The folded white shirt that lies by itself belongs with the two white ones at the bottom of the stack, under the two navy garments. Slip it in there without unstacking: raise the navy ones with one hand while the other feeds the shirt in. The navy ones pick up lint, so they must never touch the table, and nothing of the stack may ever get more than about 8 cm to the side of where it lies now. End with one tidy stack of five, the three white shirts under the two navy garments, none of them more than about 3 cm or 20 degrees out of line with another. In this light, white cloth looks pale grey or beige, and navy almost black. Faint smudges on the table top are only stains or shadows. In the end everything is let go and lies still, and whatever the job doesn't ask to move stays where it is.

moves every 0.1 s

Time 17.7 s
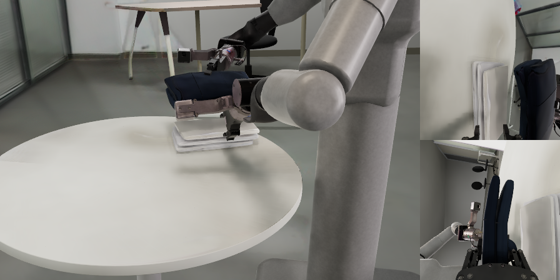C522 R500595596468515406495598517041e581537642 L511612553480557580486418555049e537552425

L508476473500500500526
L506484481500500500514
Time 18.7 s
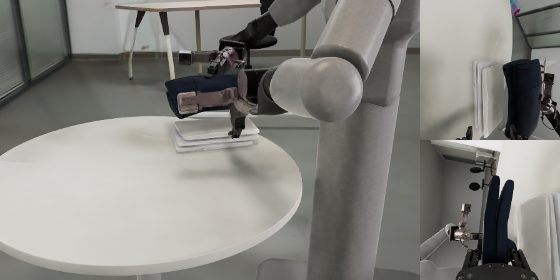C522 R500599595467518407496598520041e582538642 L513606546480557580486418555069e539547418

R505529487504500501490
R505528489
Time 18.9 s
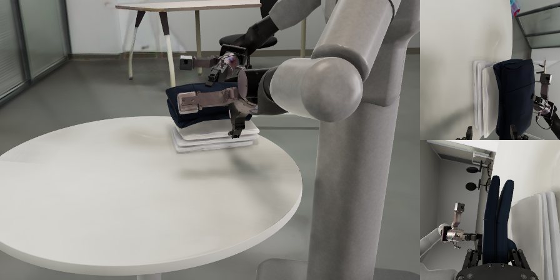C522 R501605593467520408495597523041e581540641 L513606546480557580486418555069e539547418

R504526493501499500490
R502519496502500500505
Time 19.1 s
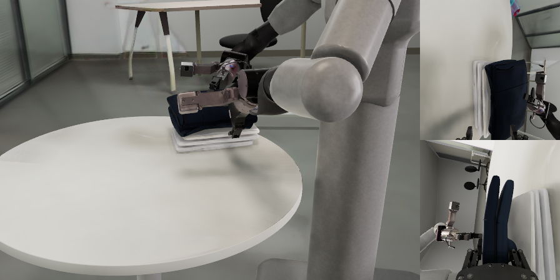C522 R501609592467520408494597524041e580542640 L513606546480557580486418555069e539547418

R502513496503500500500
R503511496507500501516
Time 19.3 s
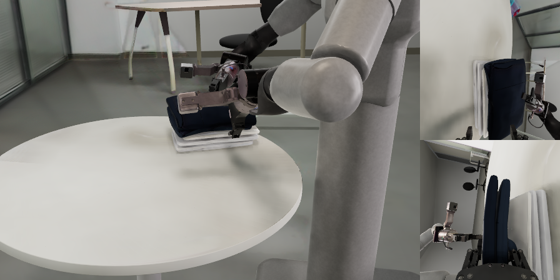C522 R501611592466523409494596526043e580542639 L513606546480557580486418555069e539547418

R504510495510499502516
R504506498509499502521
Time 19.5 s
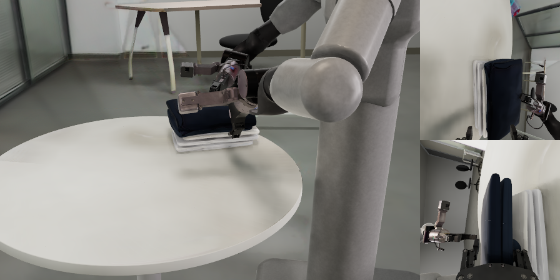C522 R501612591466529410492594533057e582541641 L513606546480557580486418555069e539547418

R502504502507499502512
R499503512504500501507
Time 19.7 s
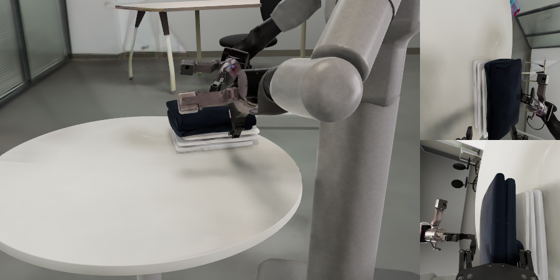C522 R501612591466530411490593535065e583540641 L513606546480557580486418555069e539547418

R496504522503500500500
R496499528503501499500
